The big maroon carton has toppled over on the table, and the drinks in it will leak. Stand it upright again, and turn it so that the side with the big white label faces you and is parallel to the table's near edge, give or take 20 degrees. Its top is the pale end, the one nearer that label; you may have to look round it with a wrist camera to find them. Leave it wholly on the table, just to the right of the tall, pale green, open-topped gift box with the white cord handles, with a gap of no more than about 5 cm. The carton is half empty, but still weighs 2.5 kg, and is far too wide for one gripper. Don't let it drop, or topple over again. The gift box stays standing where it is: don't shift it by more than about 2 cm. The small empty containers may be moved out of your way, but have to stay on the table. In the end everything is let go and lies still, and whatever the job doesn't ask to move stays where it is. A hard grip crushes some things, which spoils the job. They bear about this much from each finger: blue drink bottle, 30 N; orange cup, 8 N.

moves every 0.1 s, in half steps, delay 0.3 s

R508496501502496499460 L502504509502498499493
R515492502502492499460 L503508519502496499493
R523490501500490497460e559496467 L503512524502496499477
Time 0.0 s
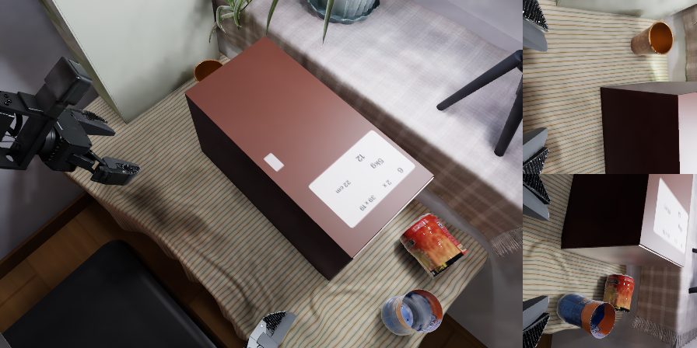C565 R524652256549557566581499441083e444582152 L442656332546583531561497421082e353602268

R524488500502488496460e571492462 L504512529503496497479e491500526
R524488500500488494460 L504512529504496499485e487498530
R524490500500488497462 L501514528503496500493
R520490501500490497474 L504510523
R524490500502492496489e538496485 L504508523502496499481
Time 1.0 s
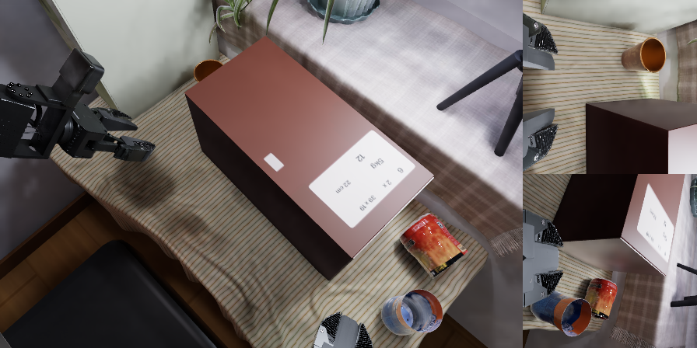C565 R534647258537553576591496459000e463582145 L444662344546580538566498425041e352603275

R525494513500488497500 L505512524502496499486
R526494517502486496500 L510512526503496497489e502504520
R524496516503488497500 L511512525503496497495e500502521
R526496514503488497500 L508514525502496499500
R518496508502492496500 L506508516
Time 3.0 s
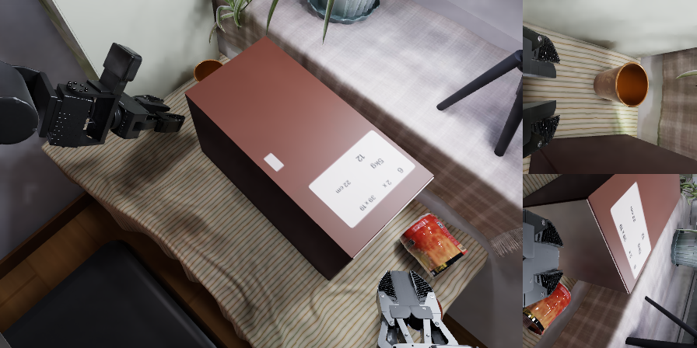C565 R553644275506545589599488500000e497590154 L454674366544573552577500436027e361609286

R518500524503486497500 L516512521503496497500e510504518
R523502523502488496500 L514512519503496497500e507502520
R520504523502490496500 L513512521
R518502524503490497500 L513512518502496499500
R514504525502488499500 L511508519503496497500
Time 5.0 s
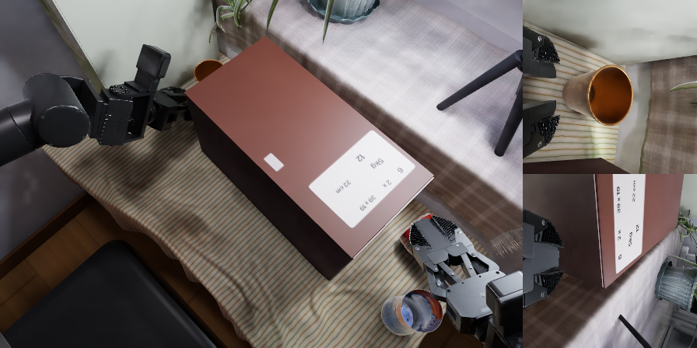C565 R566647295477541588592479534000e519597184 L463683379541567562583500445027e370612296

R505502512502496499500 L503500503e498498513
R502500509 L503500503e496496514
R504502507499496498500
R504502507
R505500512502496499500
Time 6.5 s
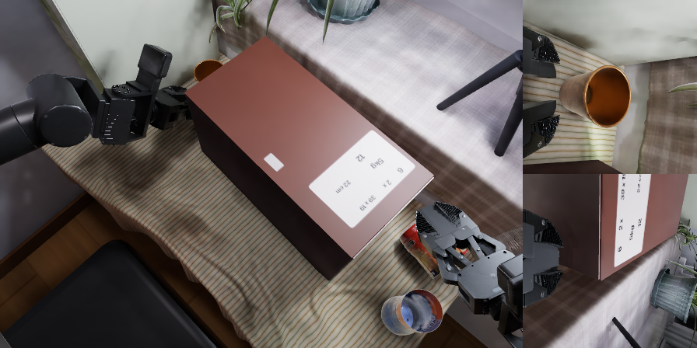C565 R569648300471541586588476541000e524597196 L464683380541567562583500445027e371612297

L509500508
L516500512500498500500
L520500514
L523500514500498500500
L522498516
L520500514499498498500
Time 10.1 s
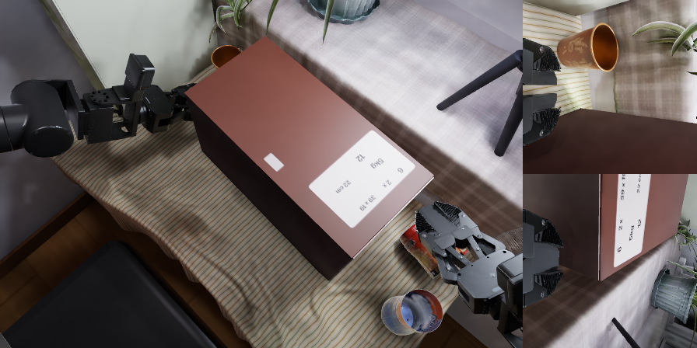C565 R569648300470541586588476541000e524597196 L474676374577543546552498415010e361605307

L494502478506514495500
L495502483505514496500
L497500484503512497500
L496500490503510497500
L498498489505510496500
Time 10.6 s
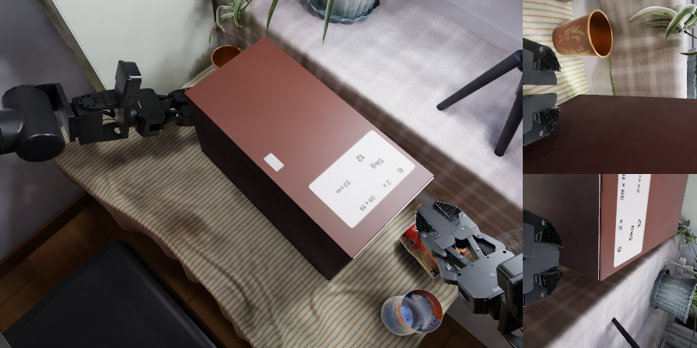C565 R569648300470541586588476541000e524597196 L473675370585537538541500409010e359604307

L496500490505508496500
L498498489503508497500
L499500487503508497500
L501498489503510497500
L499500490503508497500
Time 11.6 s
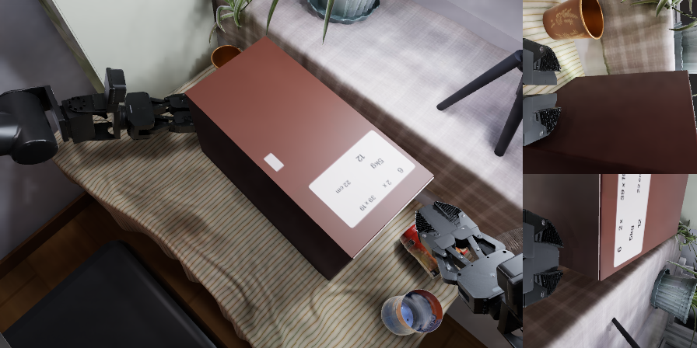C565 R569648300470541586588476541000e524597196 L472674366591530527528504404005e359604308

L499500490502506496500
L502502496
hold
hold
hold
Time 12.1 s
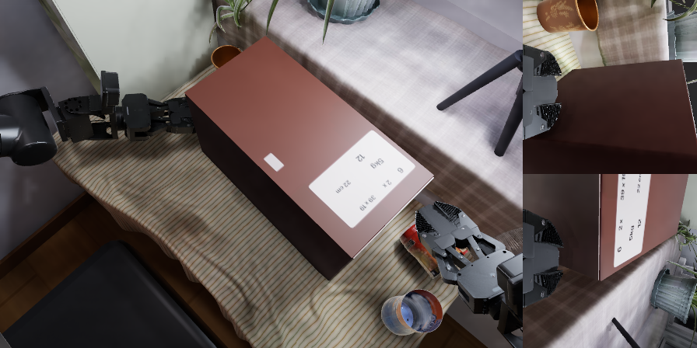C565 R569648300470541586588476541000e524597196 L472674364593527523523505403000e360604308

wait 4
R491502508 L503500495
R481504514 L506500492
R478506514 L508500491
R481506511 L509500486
R484502512 L513498481
R482500510 L517496474
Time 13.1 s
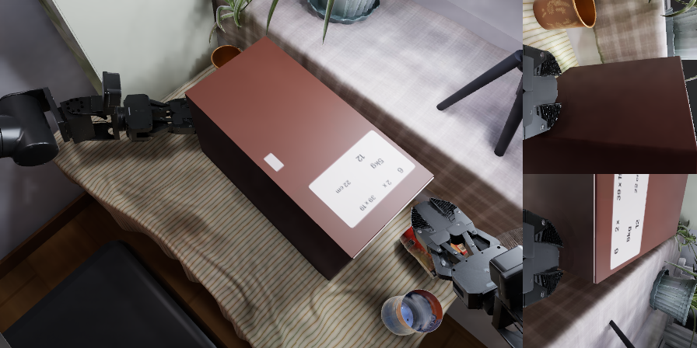C565 R566649303470541586588476541000e523598195 L473673363593527523523505403000e361605308

R478500511 L522496465
R478498511 L521498457
R478498511 L522500449499506498500
R479498513 L517500443497508500500
R479498513500494500500 L513500436496508498500
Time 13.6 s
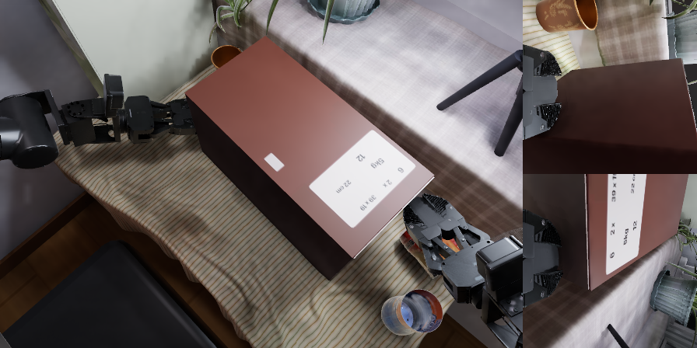C565 R565649304473542587589476540000e522599194 L473674363592528527527507404000e359604307

R478500514502492499500 L510500433496510498500
R475500514502492499500 L509500434496508498500
R472502514500492500500 L507498435496508498500
R471502515500492500500 L506498437497508497500
R471502515501492502500 L505498439499508498500
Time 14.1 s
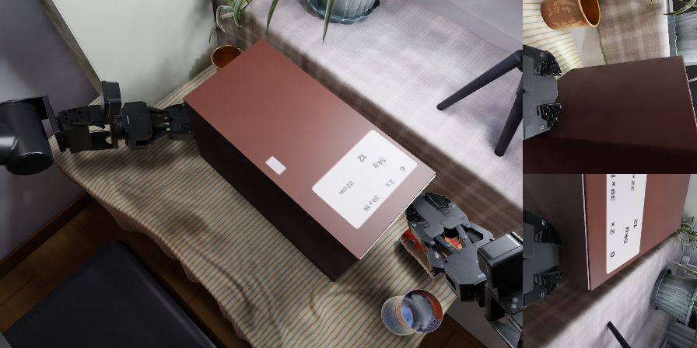C565 R566648305473542586588474540000e522598195 L472674359591529528528506404000e357604305

R468502515501490502500 L505496439497508500500
R468502515502490499500 L505496439496508498500
R468502515502490499500 L505496439497506497500
R468502515501492502500 L505496442497506497500
R466502516501492502500 L505494442496506498500
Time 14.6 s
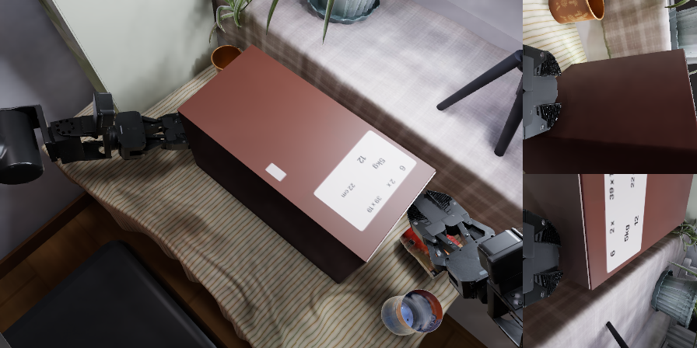C565 R566648305473544586587473542000e523598196 L469674354591530529528506404000e353602303

R468502518500490500500 L505494442496506498500
R468502518500490500500 L507494444497506497500
R465502518501490502500 L506492447497506497500
R465504518503490500500 L506492447497506497500
R464504516503490500500 L506492447497506497500
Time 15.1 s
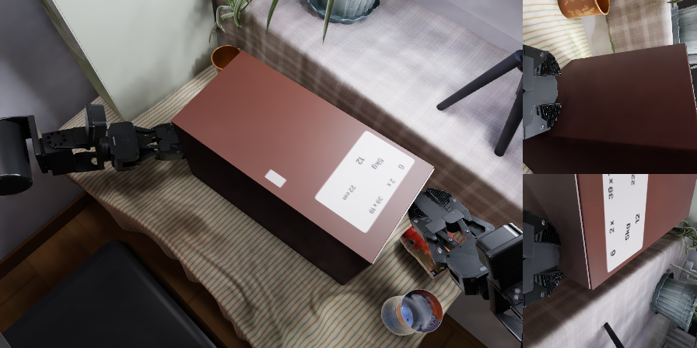C565 R567648307472545585585471543000e524597197 L466674348590531530530506405000e350601300

R464504516500490500500 L506492447497506497500
R465504518500490500500 L505490445496506498500
R465504518500490500500 L505490445496506498500
R464504516501490502500 L507490444497506497500e492498475
R464504516501490502500 L506490447497506497500e493500477
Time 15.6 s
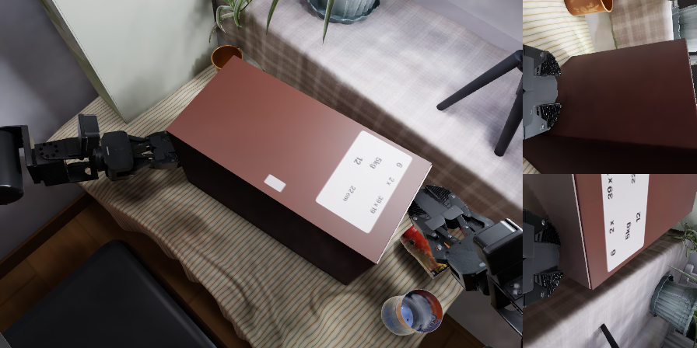C565 R566648308471546584584469545000e524597198 L464674343590532531531505405000e348600297

R464504516500490500500 L508490448496506495500
R462504517500490500500 L508490448497506497500
R462504517500490500500 L509488450497506497500
R462504517500488500500 L508488448496506495500
R461504519501488502500 L508488448497506497500
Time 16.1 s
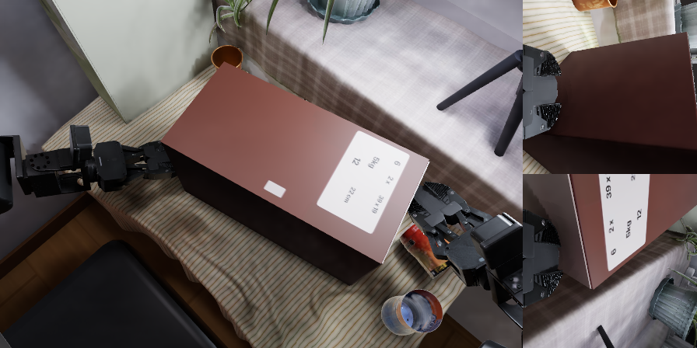C565 R566648309471547583582468547000e525597200 L461674338589532532532505405000e345598294

R461504519501490502500 L509488450497504497500
R462504517500490500500 L509488450497504497500
R461504519500490500500 L510488448496506495500
R461506519500490500500 L510488448496506495500
R461506519501488502500 L510488448498504494500
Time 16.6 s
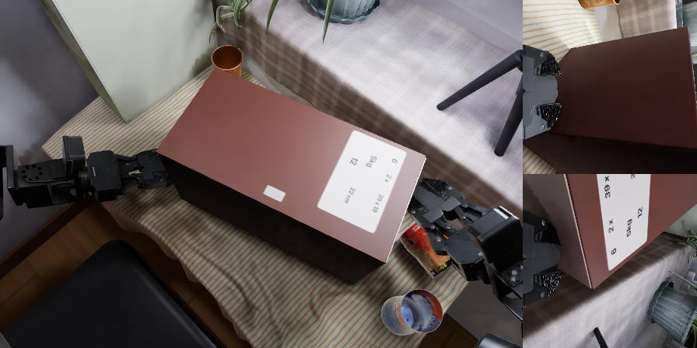C565 R566648311470548582580466549000e526596202 L459674333588534533533505406000e343597292

R459506517501488502500 L510486448499504496500
R459506517500490500500 L510488448497506497500
R458506518500490500500 L512488450496506495500
R458506518500488500500 L512486450496504495500
R456506517500488500500 L512486450497504497500
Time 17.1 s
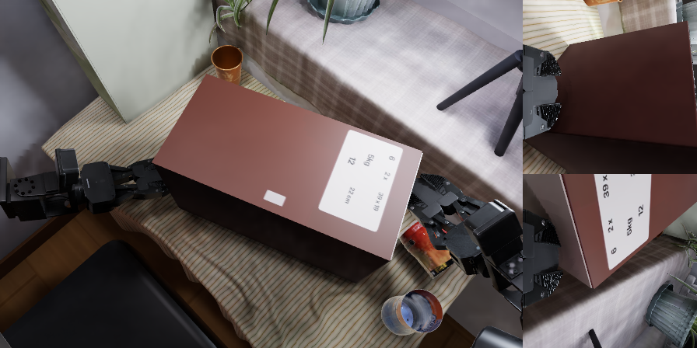C565 R565648313469549582578464551000e526596203 L457674327588534534534505406000e341596289

R456506517500488500500 L512486450497506497500
R456506517500488500500 L513486451496504495500
R455506518501488502500 L513486451496504495500
R455506518501488502500 L513484451496504495500
R455506518500488500500 L513484451498504494500
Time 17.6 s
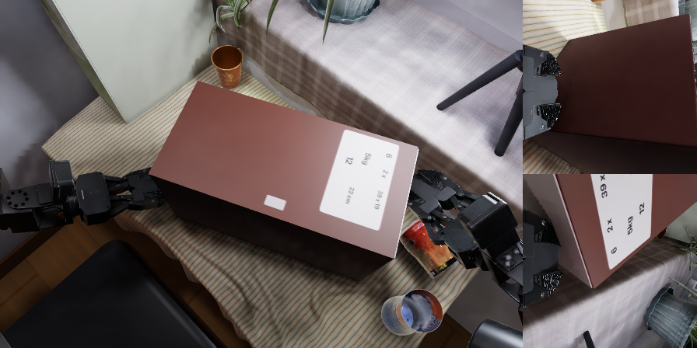C565 R565648314469550581576463553000e527596205 L456674322587535535536504407000e340594286

R455506518500488500500 L514484453498504494500
R455506518500488500500 L516484454496504495500
R454508517500488500500 L516484454497504497500
R454508517500488500500 L516484454499504496500
R454508517500488500500 L517484453498504494500
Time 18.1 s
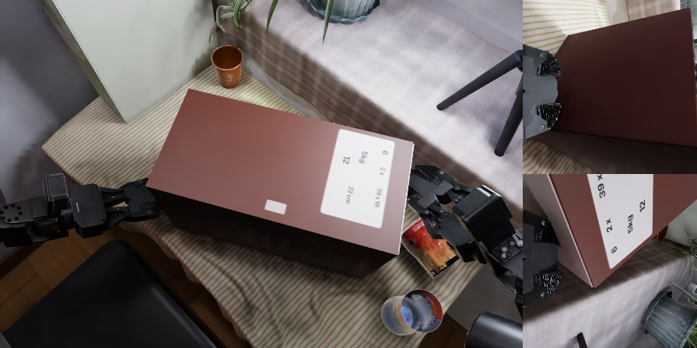C565 R564648316468551580574461555000e527596207 L455675316586536536537504407000e339594283

R452508518500488500500 L516484454496504495500
R452508518500488503500 L517482456496504495500
R452508518500486503500 L517482456498504494500
R454508517500486500500 L517482456498502494500
R454508517499486498500 L517482459
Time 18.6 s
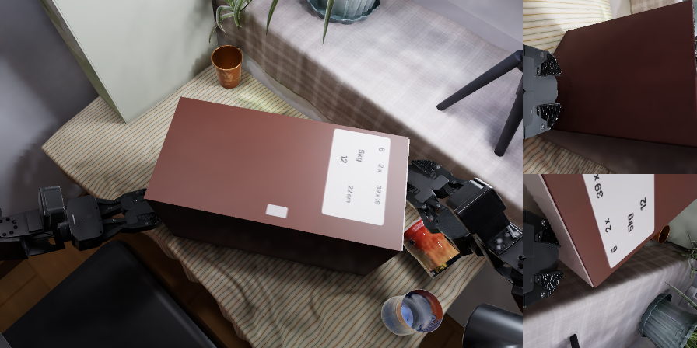C565 R563648319468552579572460556000e527595208 L454675311586537536538503408000e339593281

R454508517500488500500 L518482460
R454508517498488501500 L520482462499502496500
R452508515498488501500 L520482462
R452508518500486500500 L520482456496504495500
R452508518500486500500 L521482455496504495500
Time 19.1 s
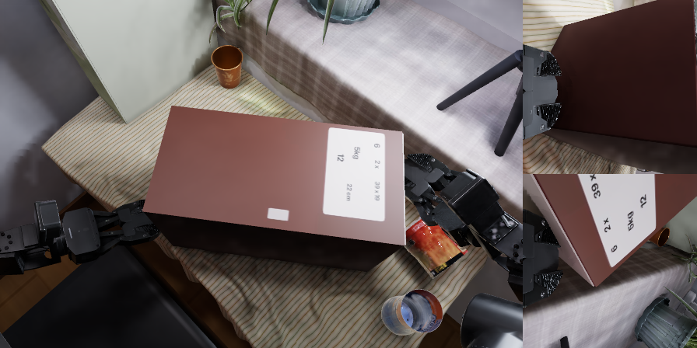C565 R562648321467553578570458558000e528595211 L454675306585537538540503408000e339593278

R452510518498488501500 L523480456498504494500e504500475
R452510515498488501500 L523480456498502494500
R500500500500500500500 L500500500500500500500
R500500500 L500500500500500500500
R499502493 L507496505
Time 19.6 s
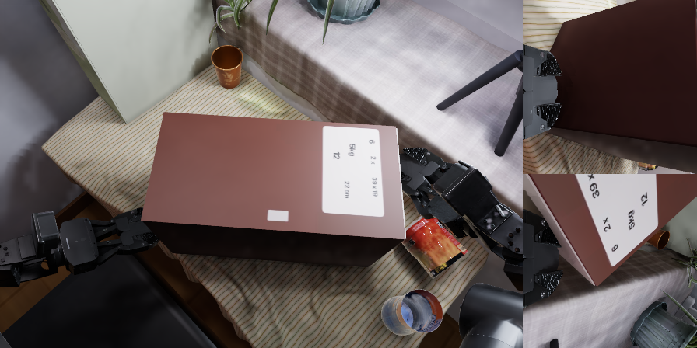C565 R560648324465554577567457561000e528594213 L453675302583539540542504409000e338592276

R499500493 L505498506
R498500494 L502498506
R496502498 L502498506
R496502498 L502498506
R496502498 L502498506
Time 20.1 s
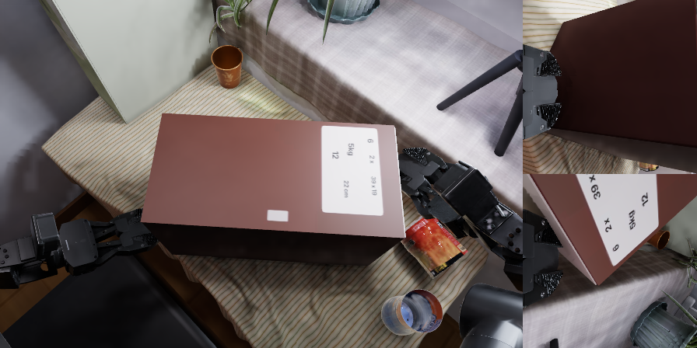C565 R560647323466554577567457560000e528594212 L453675302583539539541503409000e338592276

R493504498 L507494505
R489504499 L512492505
R482506500 L518488505
R474510501 L524484506
R469510504 L524484500
R466510506498494501500 L527484495
R464510505498492501500 L528484489
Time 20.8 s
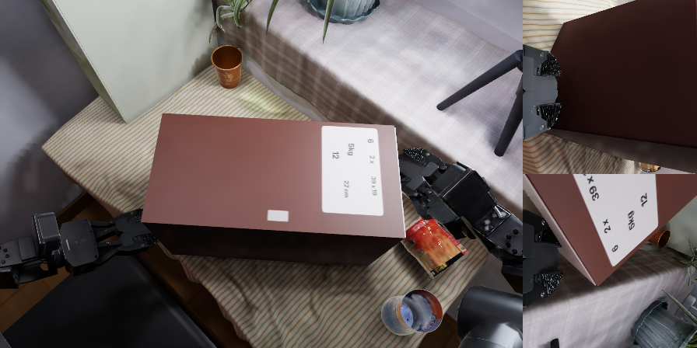C565 R560647323467554578568456559000e527595211 L453675302583540539541504409000e338592275

R463510506498492501500 L528484483500502494500
R463510506498492501500 L528484478501504492500
R461510507498492501500 L529484472501506492500
R460510506498490501500 L529484466499506493500
R460512506497490503500 L529484461498506491500
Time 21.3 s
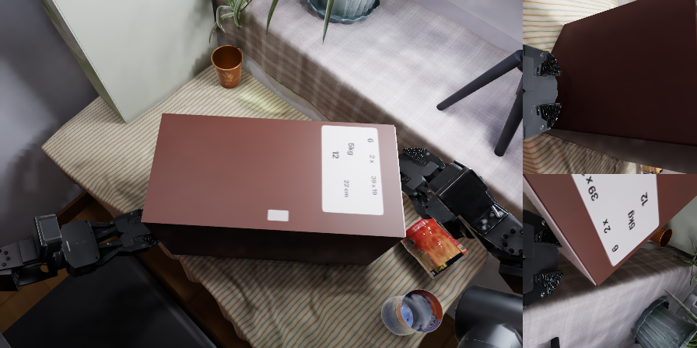C565 R560647323469555578568456559000e527595210 L453675302582540541543505410000e338592275

R457512506497490503500 L530484455498508491500
R500500500500500500500 L500500500500500500500
R500500500 L500500500500500500500
R503502495 L502496509
R502502493 L501498507
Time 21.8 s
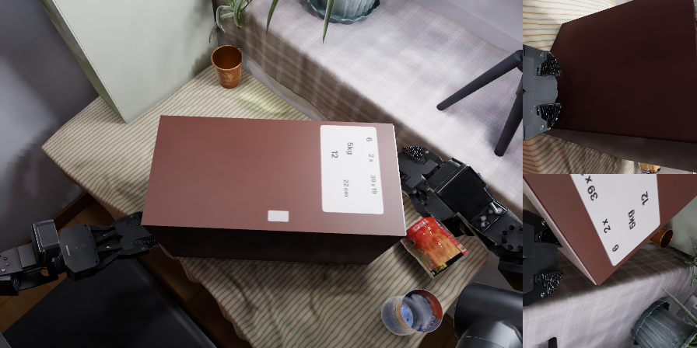C565 R560647324469555577567455559000e527595210 L453675301582539541543505410000e339592274

R500502497 L501496507
L501498504
hold
hold
hold
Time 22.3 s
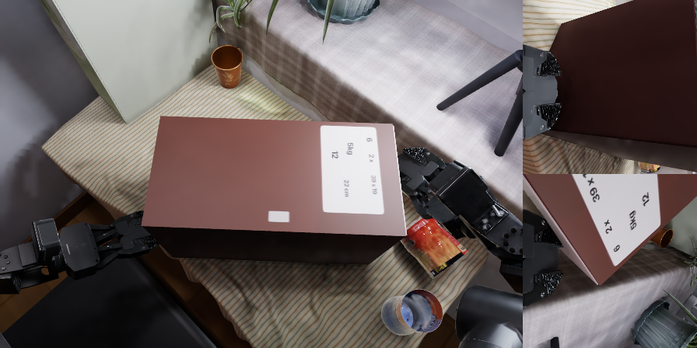C565 R560647323468555577567455559000e527595209 L453675302583538541542505410000e339592276

R502496490 L498494513500502497500
R504494480500502503500 L497490524500506497500
R506494473 L494490529500506497500
R504498483 L495496515
R504496483500502503500 L498502515502504499500
R508492479 L499504520500506497500
R509494474501504502500 L497504530
R512492474 L497504530500504500500
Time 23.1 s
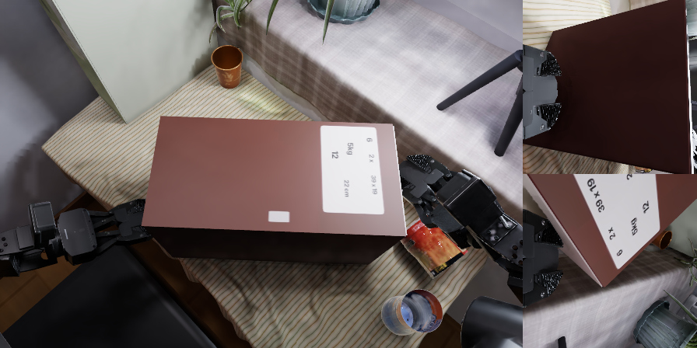C565 R561646319468554578569457558000e527595206 L453673307586536538539504408000e338592279

R513494475500504503500 L498502525500506497500
R510494475501506504500 L500504527500506497500
R506496473501506504500 L500506527500506500500
R506498471501506504500 L499504530502506499500
R507496472501506504500 L498504528500506497500
